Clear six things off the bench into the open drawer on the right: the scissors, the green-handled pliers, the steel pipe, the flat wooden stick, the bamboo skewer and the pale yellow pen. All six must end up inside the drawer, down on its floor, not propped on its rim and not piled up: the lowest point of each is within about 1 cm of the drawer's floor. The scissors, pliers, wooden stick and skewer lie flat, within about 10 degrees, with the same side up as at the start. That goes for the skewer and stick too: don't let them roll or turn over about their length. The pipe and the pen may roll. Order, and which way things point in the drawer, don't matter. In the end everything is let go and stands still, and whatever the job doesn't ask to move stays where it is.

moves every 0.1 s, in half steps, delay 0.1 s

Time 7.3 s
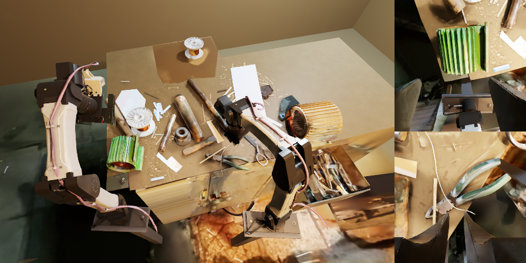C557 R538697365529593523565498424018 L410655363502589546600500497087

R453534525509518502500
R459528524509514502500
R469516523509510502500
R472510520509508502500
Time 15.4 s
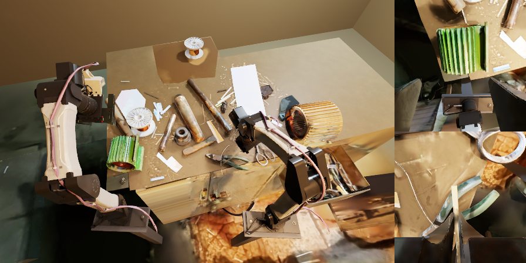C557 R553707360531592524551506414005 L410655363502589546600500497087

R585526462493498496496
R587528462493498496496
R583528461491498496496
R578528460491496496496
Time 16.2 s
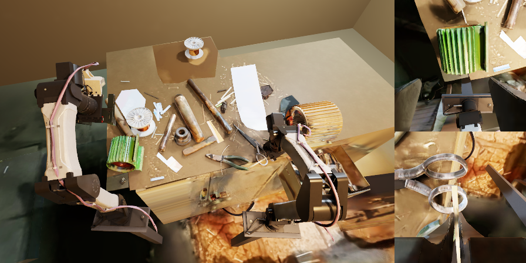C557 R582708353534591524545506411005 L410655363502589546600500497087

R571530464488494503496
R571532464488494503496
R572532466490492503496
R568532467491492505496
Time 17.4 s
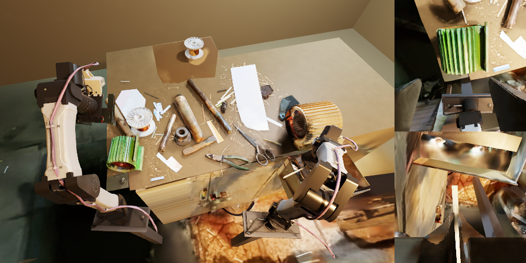C557 R623715343536592518539502408005 L410655363502589546600500497087

R574528497497494505496
R573532495497494505496
R574534499499492504496
R572534497499494504496
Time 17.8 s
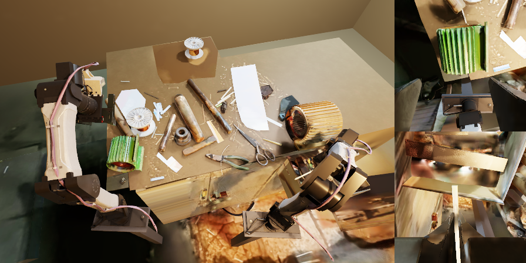C557 R635717341536592517538502408005 L410655363502589546600500497087

R572534497499494504496
R576536498499494504496
R575536500499494504496
R575540500499494504496
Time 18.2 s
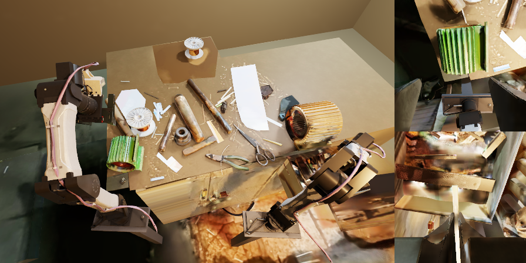C557 R650720340537592516538501407005 L410655363502589546600500497087

R575540500499494504496
R572540499499496504496
R572544499499496504496
R574546499501496504496
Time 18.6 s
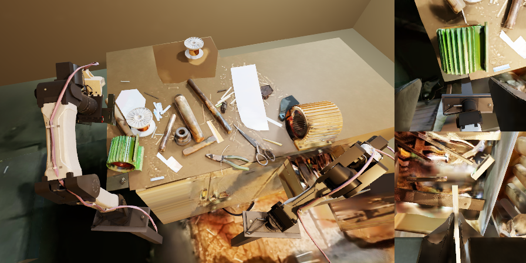C557 R664723339538591515537500407005 L410655363502589546600500497087

R570548498500496506496
R564548497500496506496
R554546500500496506496
R541546499500496506496
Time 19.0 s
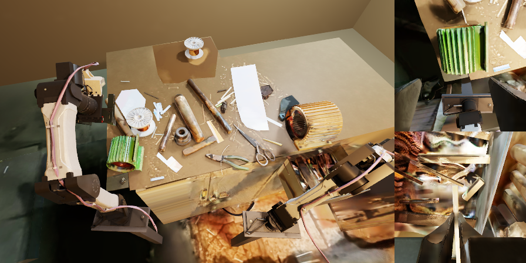C557 R677727339539591515537499407005 L410655363502589546600500497087

R531544498500496506496
R522542498500496508496
R512538499500496508496
R510538499500496508496
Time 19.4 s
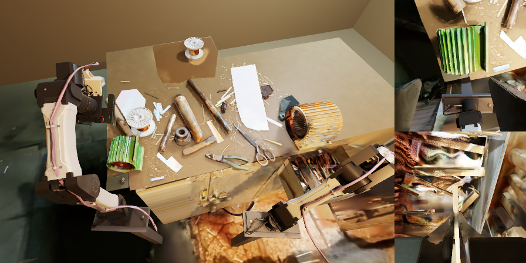C557 R683729339539591515537499407005 L410655363502589546600500497087

R508540500500496508496
R508540500500498508496
R508542498500498508496
R508542498500498508496
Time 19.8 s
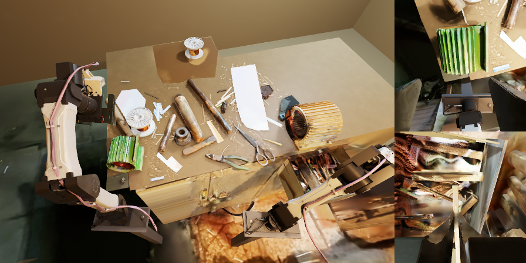C557 R686730339539591515538499407005 L410655363502589546600500497087

R508542498500498508496
R501540498500498508496
R496536499500498508496
R494534500500498508496
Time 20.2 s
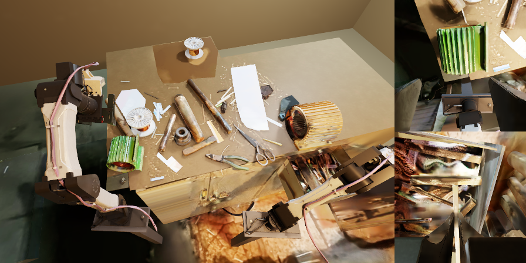C557 R688731339539591515538499407005 L410655363502589546600500497087

R494534500500498508496
R494534500500498508496
R491536498500498508496
R491532498500498506496
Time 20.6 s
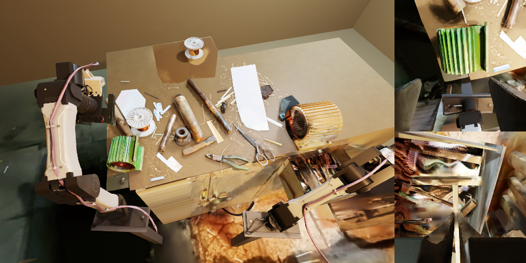C557 R688732339538591515538500407005 L410655363502589546600500497087

R496518499
R498508499
R498506499
R499506498
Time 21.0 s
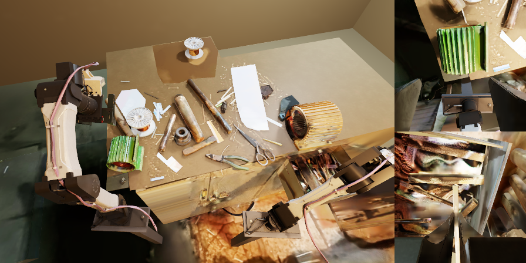C557 R687734339536592516538500408005 L410655363502589546600500497087

R498506499
R495506497
R495506497
R495504497
R495504497
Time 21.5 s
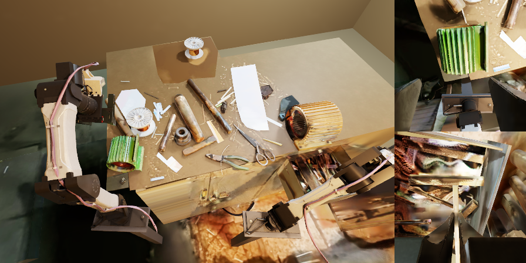C557 R688734339537592516539501408005 L410655363502589546600500497087

R495504497
R496502499
hold
hold
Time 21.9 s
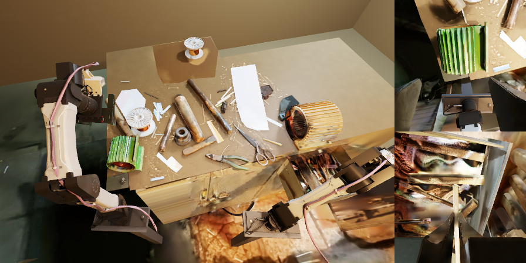C557 R687735339536592516539500408005 L410655363502589546600500497087

hold
R510528497
R517556495
R513554494499498502496
R510562491
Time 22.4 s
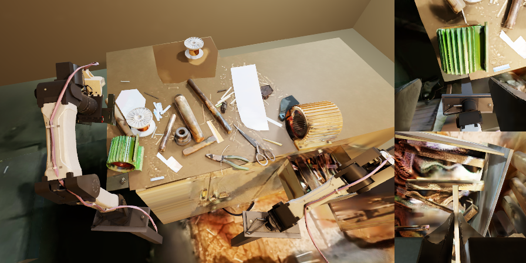C557 R689738339538591516538500408005 L410655363502589546600500497087

R522558496
R525550500
R521548501502496499496
R528534505503496495496
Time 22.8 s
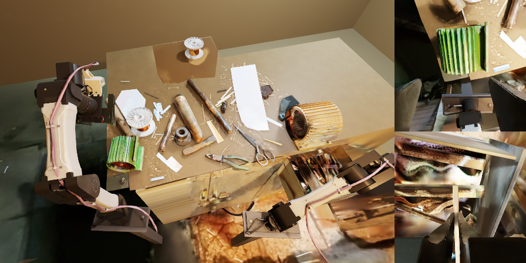C557 R689752336533593514539500408005 L410655363502589546600500497087

R532516510504496493496
R530512511505498495496
R530508511505498495496
R530508511504498493496
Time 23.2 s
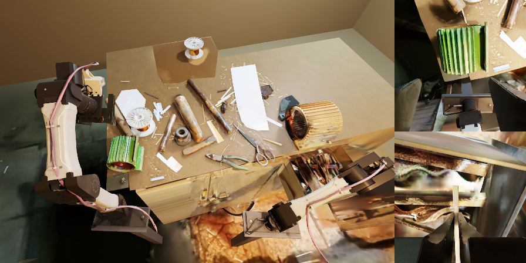C557 R690759336533593514540500408005 L410655363502589546600500497087

R525504510504500493496
R523502510502500493496
R523502508503500495496
R523504508
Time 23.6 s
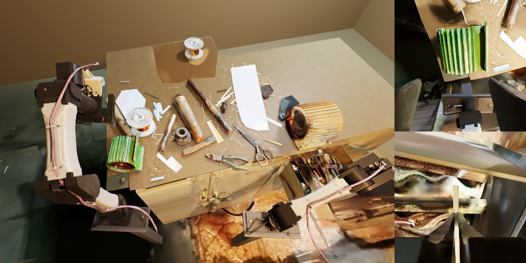C557 R691762336533593515540500408005 L410655363502589546600500497087

R525504508503500495496
R525498510504500493496
R525494510504500493496
R521494507
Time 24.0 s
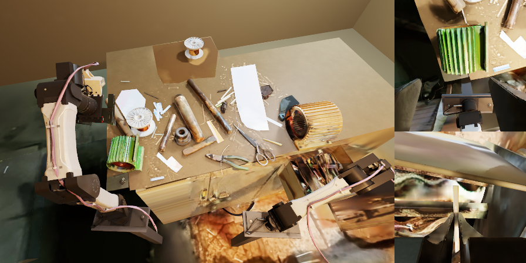C557 R691764336533593515540500408005 L410655363502589546600500497087

R519494507
R519494507
R518494505
R514494505
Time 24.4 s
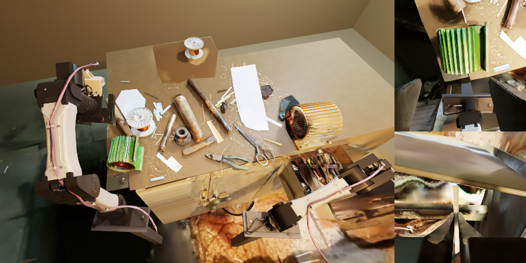C557 R692764337534593515540500408005 L410655363502589546600500497087

R510494506
R507494504
R505494503
R502496501
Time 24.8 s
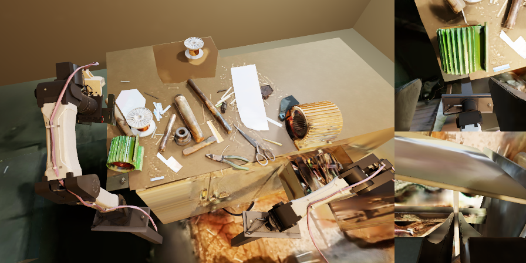C557 R693763337535592516540501408005 L410655363502589546600500497087

R502496501
hold
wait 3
R500500500500500500515
R500498500500500500515
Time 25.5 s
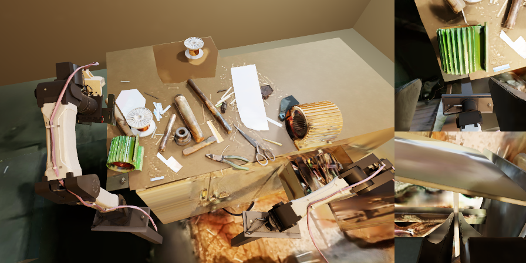C557 R694763337535592516540501408006 L410655363502589546600500497087

R500500500500500500512
hold
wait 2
R498474501
R494448502
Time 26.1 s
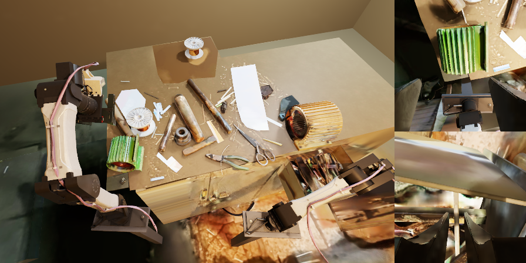C557 R694763337535592516540501408019 L410655363502589546600500497087

R483410505
R479368514502500493500
R469344517504492491500
R453348519506484490500
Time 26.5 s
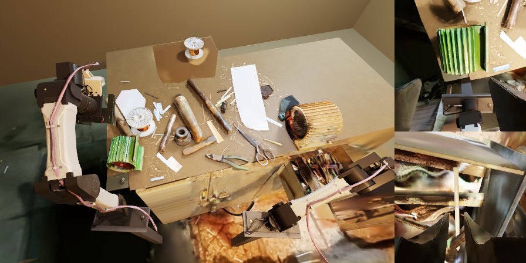C557 R691753336533593515540501408019 L410655363502589546600500497087

R429384515503468495500
R412414511502456499500
R405438507500452500539
R402448506498450501539
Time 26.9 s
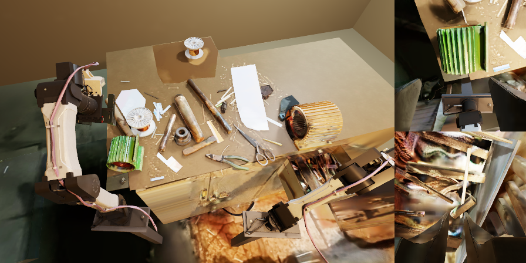C557 R682735337534592522552501415028 L410655363502589546600500497087

R415456507500456500522
R415458507500458500500
R408462504498460501500
R405464503498460501500
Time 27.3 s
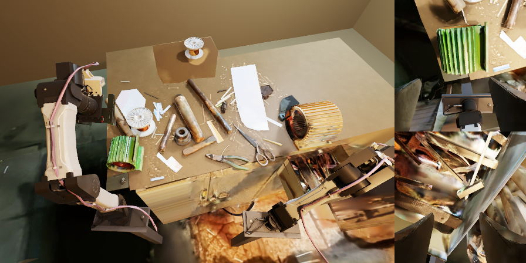C557 R670729337528592527569501427058 L410655363502589546600500497087

R404464505498460499500
R401466502498460499500
R399468501496460499500
R399470501496460499500
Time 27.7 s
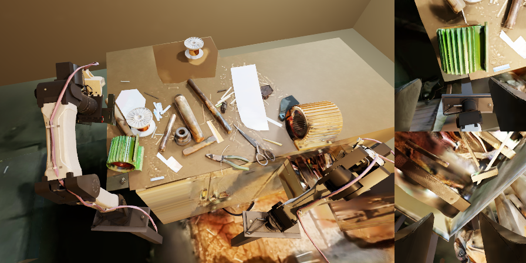C557 R657724337522593530581500442058 L410655363502589546600500497087

R398472499498460499500
R400476498498462501500
R400478498498462501500
R398480499498460501500
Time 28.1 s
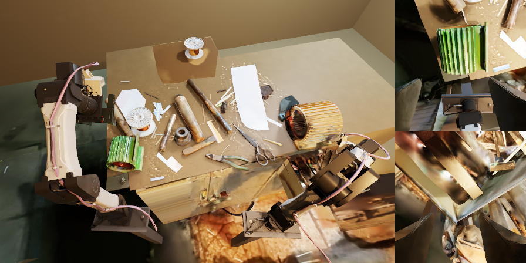C557 R643720338517593532591498458058 L410655363502589546600500497087

R398480499496462501500
R398482499498462501500
R398484499498462501500
R399488496496464501500
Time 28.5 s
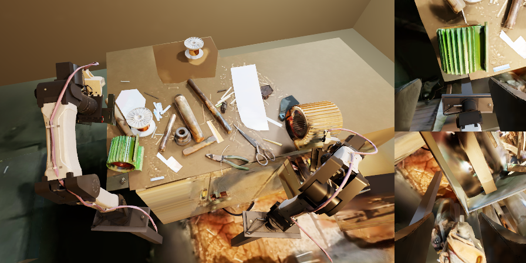C557 R629716339510594534597497477058 L410655363502589546600500497087

R400488498496464501500
R399490496496464501500
R403492495496464501500
R403494495497466503500
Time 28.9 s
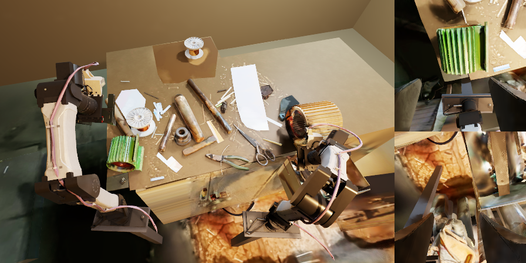C557 R614712340504594534600497497058 L410655363502589546600500497087

R403496493497466503500
R405498493497466503500
R405498493497468503500
R403500493495468503500
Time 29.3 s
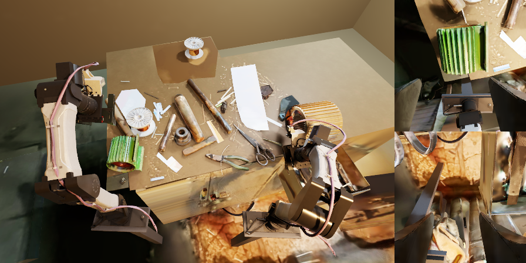C557 R599710342497594534598497518058 L410655363502589546600500497087

R407502492495470503500
R409504492492472502500
R411502491492472502500
R421502490494474502500
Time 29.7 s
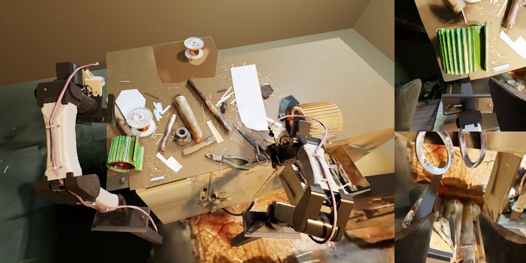C557 R584708345488594531592499538058 L410655363502589546600500497087

R424500496496474501500
R422498503496470499500
R433496504496474499500
R432496510496472499500
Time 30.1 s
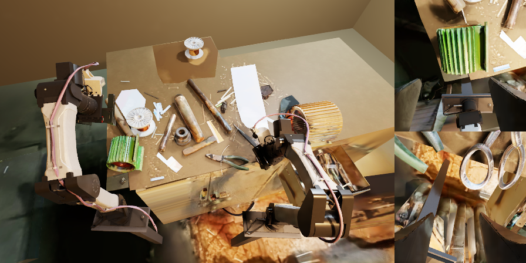C557 R570709345482595526583501556058 L410655363502589546600500497087

R426496512496468499500
R440498508496474499500
R438500508496472499500
R429498513496464501500
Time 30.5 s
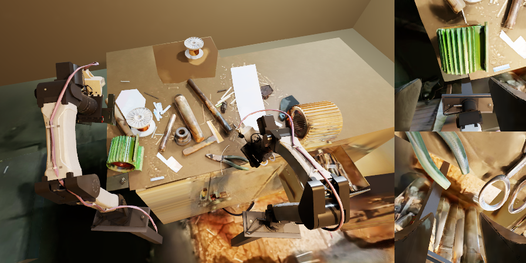C557 R559708348478595521572502569058 L410655363502589546600500497087

R443498511496470501500
R443502511496466501500
R435502513494460502500
R422506519494450502500
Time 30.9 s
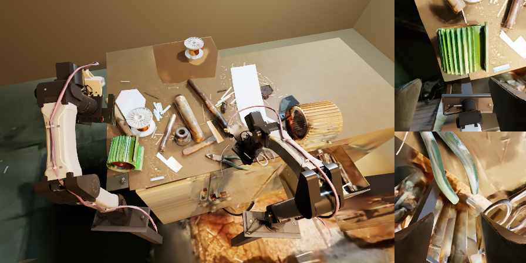C557 R550709351475596515560503580058 L410655363502589546600500497087

R425508520494450502500
R447504512496462501500
R455504508497466503500
R460502507497470503500
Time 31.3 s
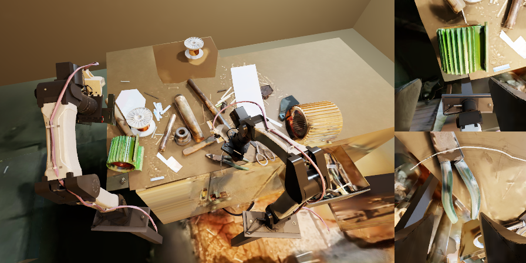C557 R540710356473596506541506591058 L410655363502589546600500497087

R458502507496470501500
R463504502496474501500
R473502499498480501500
R477502498496484501500
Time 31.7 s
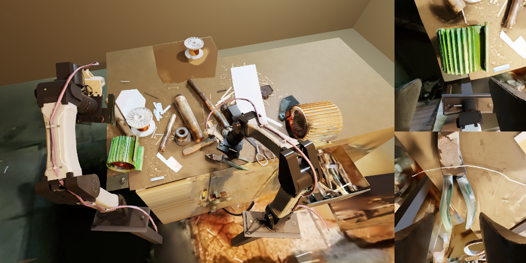C557 R535711358473596501529507596058 L410655363502589546600500497087

R479500498496484501500
R477502498496484501500
R476502496496484501500
R474504497496484501500
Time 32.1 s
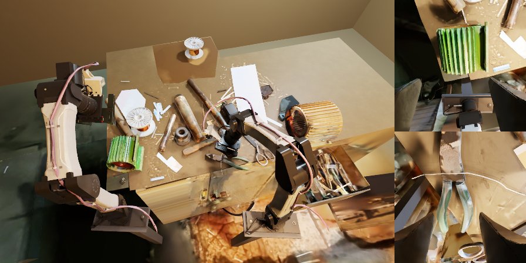C557 R532711359473596499523508597058 L410655363502589546600500497087

R480502495496486501500
R485502492498490501500
R489500491499494502500
R491500490
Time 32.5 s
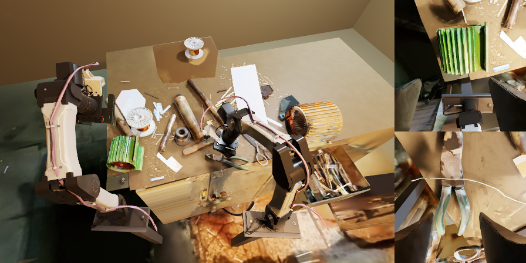C557 R531711360473596497518508598058 L410655363502589546600500497087

R491500490
R491500490
R493500489
R496500493
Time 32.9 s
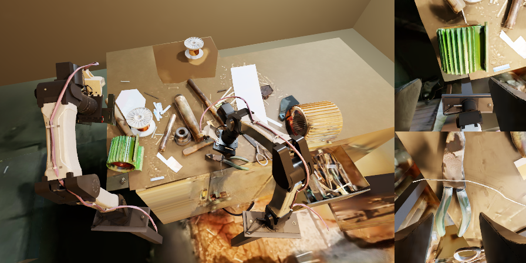C557 R530711360472596496517509598058 L410655363502589546600500497087

R498500494
R501500496
R501500496
R503500497
R503500497
R503500497
R501500498
R503500497
R503500497
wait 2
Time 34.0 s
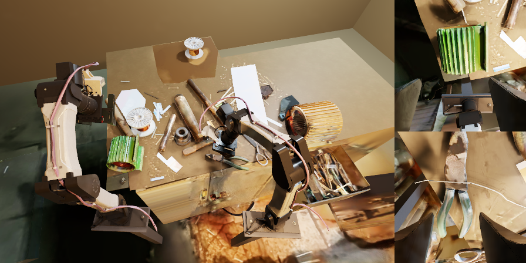C557 R529711359472596496516509598058 L410655363502589546600500497087

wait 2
R499520496501500496500
R500538492500500494500
R498548492502500491500
R501538496500500492500
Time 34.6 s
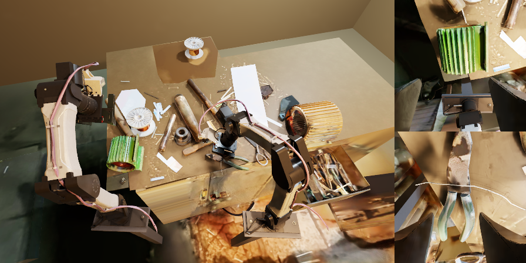C557 R529715358473596495515509598058 L410655363502589546600500497087

R504536499500502492500
R503538503500504494500
R504540501498504494500
R504538499498504492500
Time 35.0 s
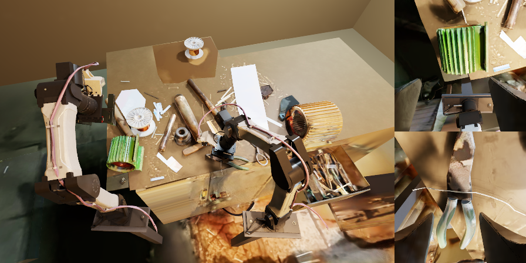C557 R528718357473596497514507599058 L410655363502589546600500497087

R504538499496504493500
R504540499496504493500
R504540499496504493500
R506536498496504493500
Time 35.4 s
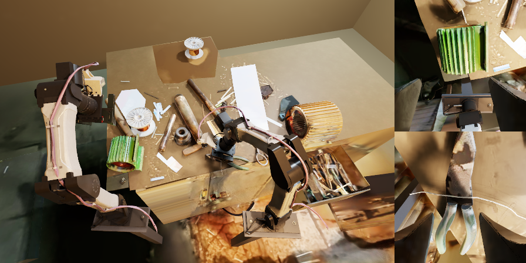C557 R528721357473596497514507599058 L410655363502589546600500497087

R504530501496504493500
R504524501496504493500
R504522501498504494500
R503522503498504494500
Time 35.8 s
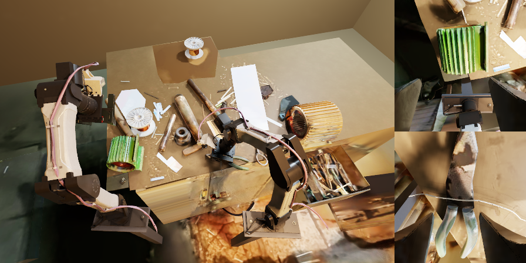C557 R529723357473596496514508599058 L410655363502589546600500497087

R504520501498504494500
R504516501497502495500
R502510501
R501504502
